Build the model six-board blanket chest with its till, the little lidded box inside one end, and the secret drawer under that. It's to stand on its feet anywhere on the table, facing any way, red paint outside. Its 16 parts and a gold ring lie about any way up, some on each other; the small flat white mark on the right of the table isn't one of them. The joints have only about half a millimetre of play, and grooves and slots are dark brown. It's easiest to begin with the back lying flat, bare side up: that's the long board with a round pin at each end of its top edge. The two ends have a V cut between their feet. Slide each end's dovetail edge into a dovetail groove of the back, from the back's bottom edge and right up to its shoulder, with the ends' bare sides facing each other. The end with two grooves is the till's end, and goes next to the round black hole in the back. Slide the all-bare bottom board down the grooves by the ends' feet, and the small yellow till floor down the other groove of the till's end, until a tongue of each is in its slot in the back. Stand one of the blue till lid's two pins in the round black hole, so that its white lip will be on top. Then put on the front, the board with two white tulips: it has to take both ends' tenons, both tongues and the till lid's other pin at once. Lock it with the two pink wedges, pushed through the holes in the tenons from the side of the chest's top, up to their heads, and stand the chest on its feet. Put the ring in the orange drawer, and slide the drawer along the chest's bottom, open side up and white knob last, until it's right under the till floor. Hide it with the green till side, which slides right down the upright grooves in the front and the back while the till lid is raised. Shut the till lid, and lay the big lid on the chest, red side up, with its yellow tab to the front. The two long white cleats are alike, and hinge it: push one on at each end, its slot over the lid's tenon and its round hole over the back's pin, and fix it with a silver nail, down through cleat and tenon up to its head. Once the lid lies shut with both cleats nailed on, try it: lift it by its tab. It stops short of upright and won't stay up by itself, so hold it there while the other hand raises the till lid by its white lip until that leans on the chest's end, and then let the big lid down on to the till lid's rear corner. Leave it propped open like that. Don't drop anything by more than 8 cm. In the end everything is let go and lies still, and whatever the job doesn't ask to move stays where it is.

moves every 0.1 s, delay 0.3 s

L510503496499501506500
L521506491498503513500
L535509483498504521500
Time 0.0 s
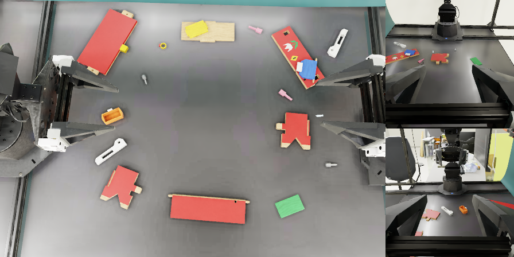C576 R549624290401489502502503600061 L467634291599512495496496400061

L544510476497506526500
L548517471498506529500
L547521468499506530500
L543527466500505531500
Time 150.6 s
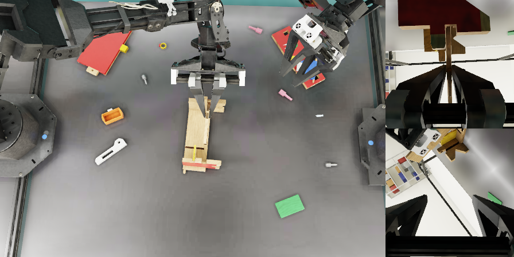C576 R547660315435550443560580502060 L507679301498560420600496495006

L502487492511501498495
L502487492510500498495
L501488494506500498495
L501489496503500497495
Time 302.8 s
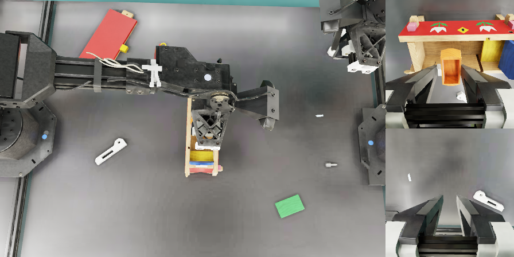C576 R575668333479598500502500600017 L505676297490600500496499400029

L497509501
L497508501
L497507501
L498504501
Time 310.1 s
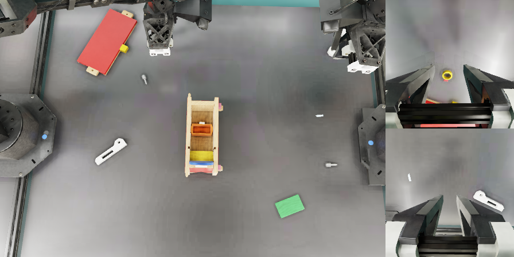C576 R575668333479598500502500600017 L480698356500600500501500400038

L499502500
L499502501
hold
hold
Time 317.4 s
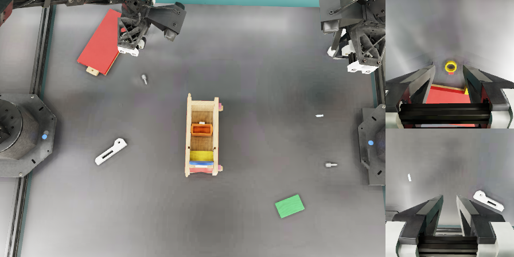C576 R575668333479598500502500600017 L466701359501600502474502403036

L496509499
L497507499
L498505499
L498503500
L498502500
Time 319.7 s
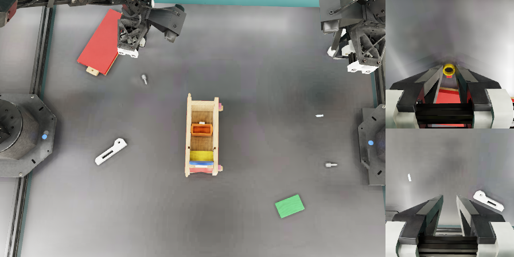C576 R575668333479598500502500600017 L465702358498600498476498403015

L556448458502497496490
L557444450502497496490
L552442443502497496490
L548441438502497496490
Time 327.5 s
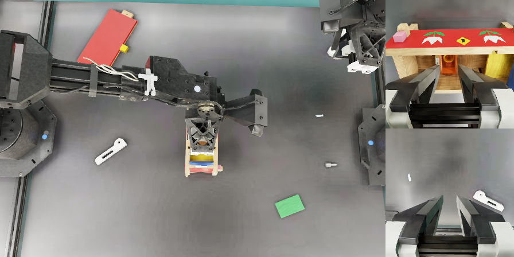C576 R575668333479598500502500600017 L503686296497600500497500400023

L504459508503459495500
L503464509504452495500
L502474510505449494476
L502481511505448494476
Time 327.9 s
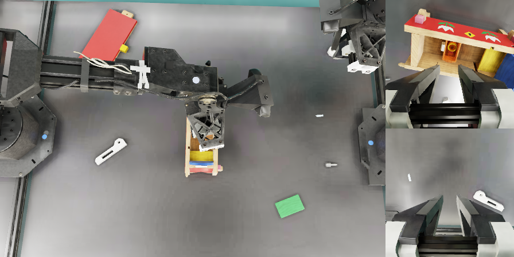C576 R575668333479598500502500600017 L504676297497600502527502404023

L503490511505449493489
L503495512505449492500
L502508511505456492500
L500520510504462494500
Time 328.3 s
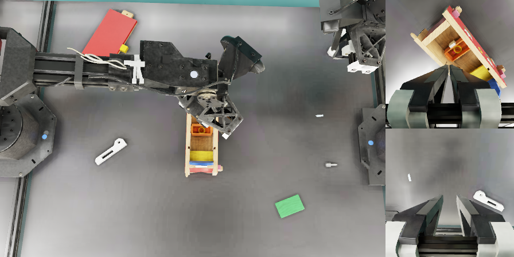C576 R575668333479598500502500600017 L504671300497600507581506441000

L500522507502478496500
L499522505501490498500
L499516503501497500500
L499509504
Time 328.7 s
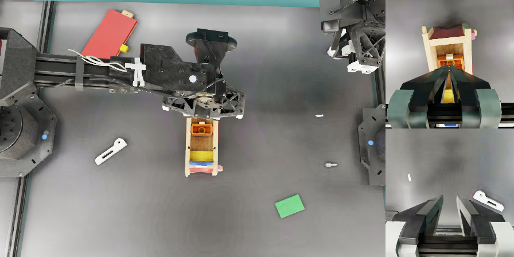C576 R575668333479598500502500600017 L505675303500599512600501491000

L499504504
L499504504
L499503504
L499503503
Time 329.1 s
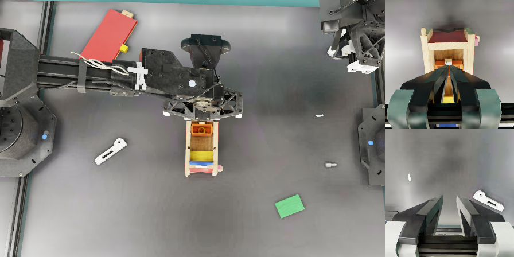C576 R575668333479598500502500600017 L505679303501599513600499496000

L499502503
L500501502
hold
hold
hold
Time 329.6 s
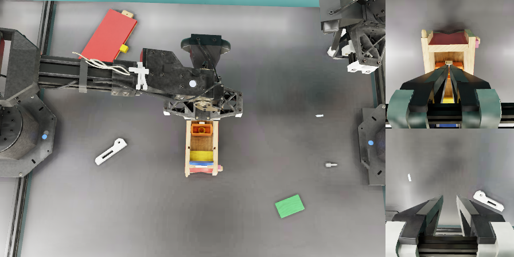C576 R575668333479598500502500600017 L504679303501599513600500496000

hold
L500507500
L500513500
L500518501
L500519501
L500518500
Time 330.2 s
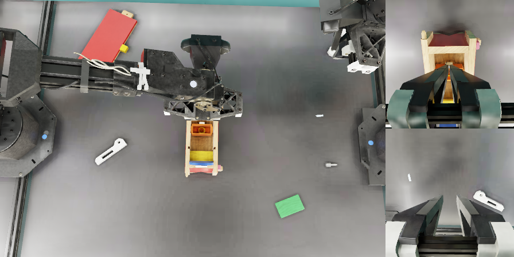C576 R575668333479598500502500600017 L504681304500599513600500497000

L499516499
L499511494498500500500
L499508489495500500500
L500505482492500500500
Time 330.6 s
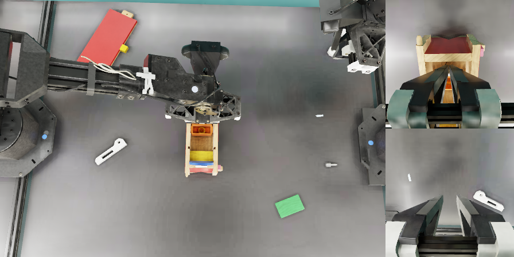C576 R575668333479598500502500600017 L504686304500599513600500497000

L500503479489501500500
L499502477487501500500
L499501477487501500500
L499501479487500500500
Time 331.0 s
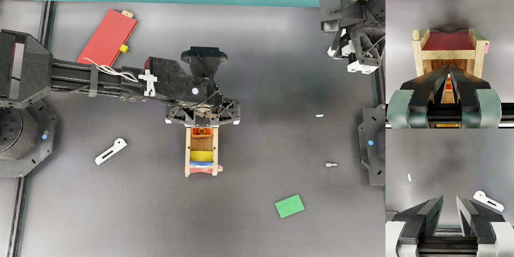C576 R575668333479598500502500600017 L504689300500600507600500498000

L499501479487500500500
L499501486491500500500
L499501487493501500500
L500500487493501500500
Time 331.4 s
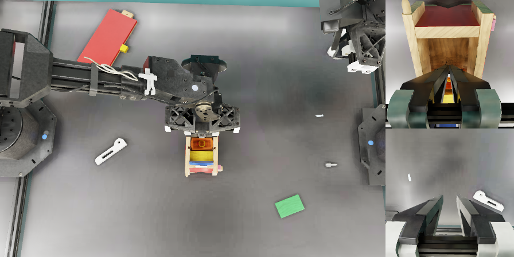C576 R575668333479598500502500600017 L504690293500600492600500497000

L499501487492501500500
L499501490494500500500
L499501491495500500500
L500501491496500500500
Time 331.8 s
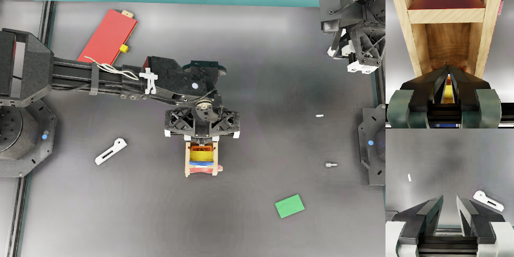C576 R575668333479598500502500600017 L504690289500599484600500497000

L499501492497500500500
L499501491
L499500490
L499499492
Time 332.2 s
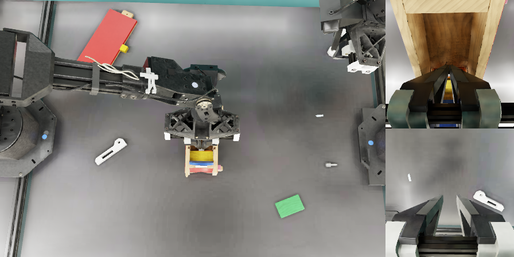C576 R575668333479598500502500600017 L504690286500598478600500498000

L499500492
L499499492
L499500492
L499500492
L499500492
L499500494
L499500496
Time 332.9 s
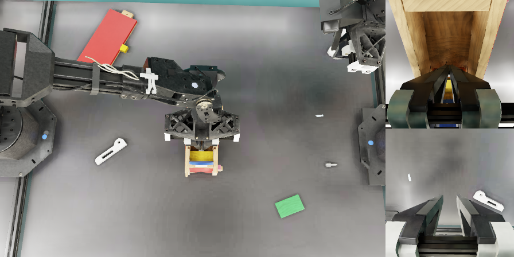C576 R575668333479598500502500600017 L504690286500598478600500498000

L500499498
hold
hold
L500494505
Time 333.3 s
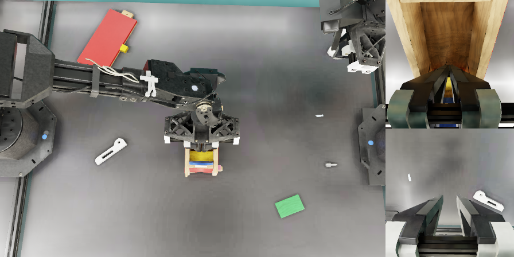C576 R575668333479598500502500600017 L504690284500597477600500497000

L500488510
L501474513
L504461514
L506451514500499497500
L506449515501499497500
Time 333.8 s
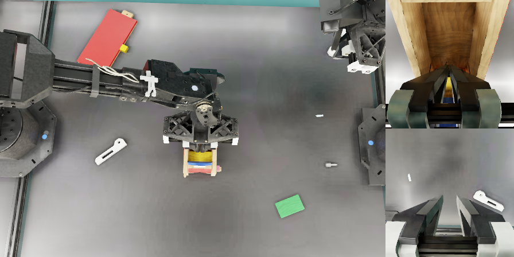C576 R575668333479598500502500600017 L503690284498597477600501497000

L505455514501499497500
L505461513501499496500
R489504492500498499535 L505472512501498496500
R478508484499497498535 L505481510501498496500
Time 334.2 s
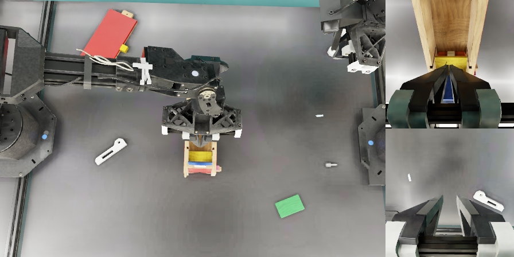C576 R575668333479598500502500600017 L503678286496597476600503496000

R462513468498493496522 L504487509500498497500
R454517456497490495500 L504487509501498496500
R452518446498489495500 L490484509501499496500
R455518441499489495500 L475481509501499496500
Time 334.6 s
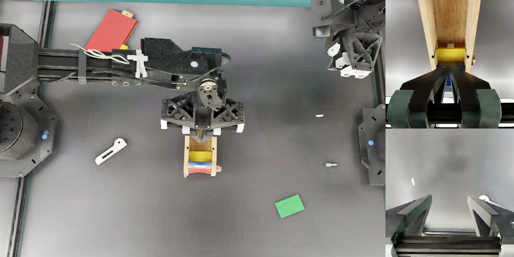C576 R571670329481598499501502600049 L503673287496597477600503495000

R461519437501489495500 L463492507500499497500
R467519434502489495500 L458503505
R475519431502489496500 L468512504501500498500
R480519428502489497500 L479515503
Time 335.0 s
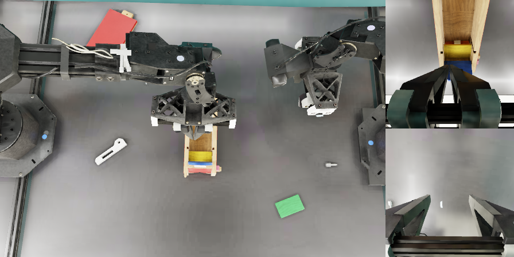C576 R555678310489599494491505599051 L498669288499597477600500496000

R488520427503490497500 L489510503
R493519427504490498500 L495504503
R501518429503490499500 L499501503
R506518432503490500500 L499500503
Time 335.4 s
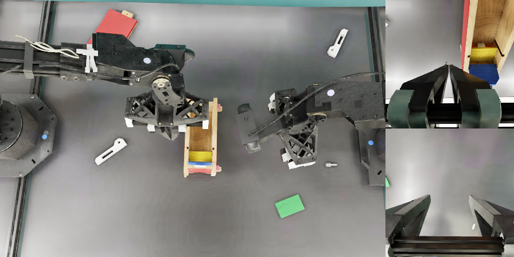C576 R548686285497600495480505598051 L488672288500597477600499497000

R509516443503491500500 L500501503
R509515453502492501500 L500501503
R504514473501496501500 L499501503
R500515487 L500500503
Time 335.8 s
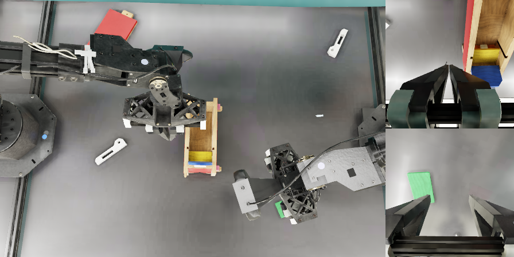C576 R549693261501600499470502595051 L487673288501597477600499496000

R498509496
R498503499
hold
hold
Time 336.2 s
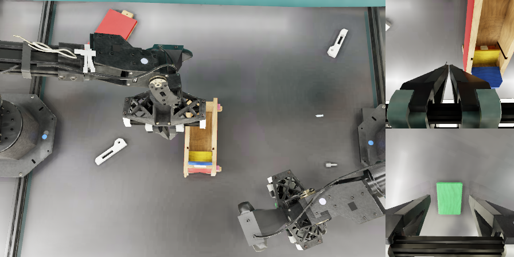C576 R551699252501600500465500594051 L487673289501597478600498496000

hold
hold
hold
hold
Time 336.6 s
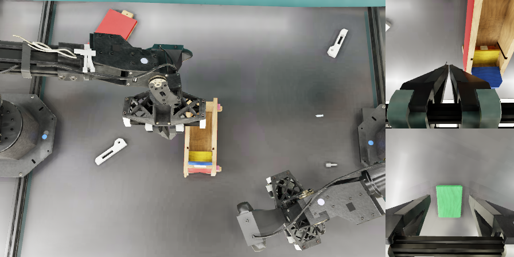C576 R550700251501600500465500594051 L487673289501597478600498496000

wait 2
R500502499
R501505499500499501500
R500504500
R501506500
R500507501
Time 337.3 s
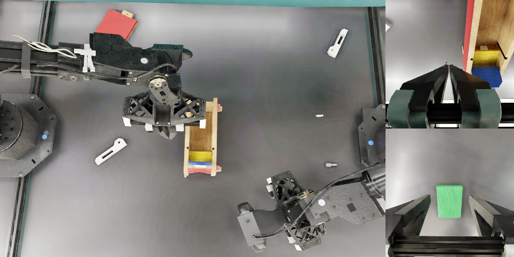C576 R551700251500600500465500594051 L487673289501597478600498496000

R501509501
R501509501
R501507501
R501505501
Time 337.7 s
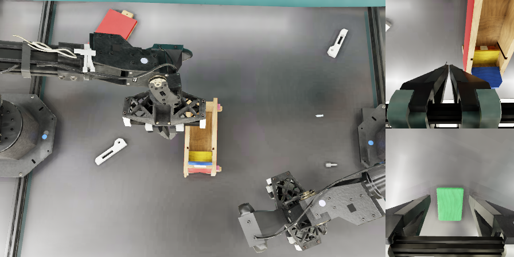C576 R551701251499600500464500593051 L487673289501597478600498496000

R501504501
R501503501
R501502501
hold
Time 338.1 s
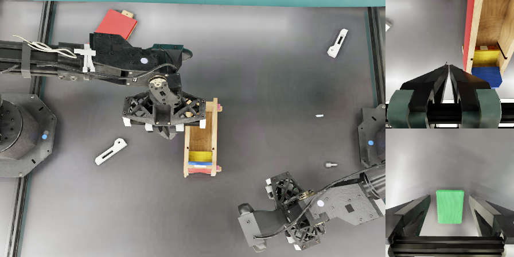C576 R551703251499600500464500593051 L487673289501597478600498496000

hold
hold
R499500500501500500460
R500500500501500500460
R500499499500500500462
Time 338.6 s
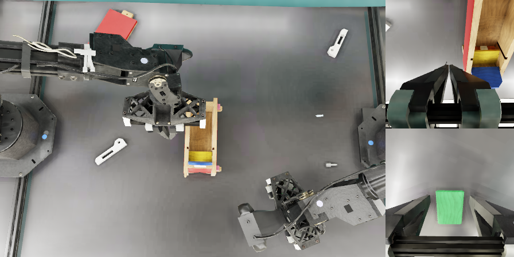C576 R551703251500600500464500593051 L487673289501597478600498496000

R499499499500500500466
R499500500500500500466
R499499499500500500466
hold
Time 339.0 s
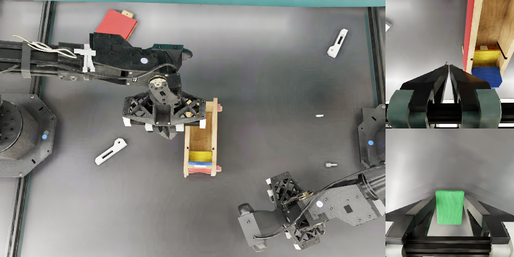C576 R551704252500600501464499593034 L487673289501597478600498496000

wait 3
R496491500501498501490 L503496499504509496519
R492483499502496503490 L505492500509518492519
R477477497506490509490 L510483496516531487513
R463472495510484515490 L515476492521540484500
R447465489515476521490 L518470489524545482500
R437459486518471525490 L519466488525546482500
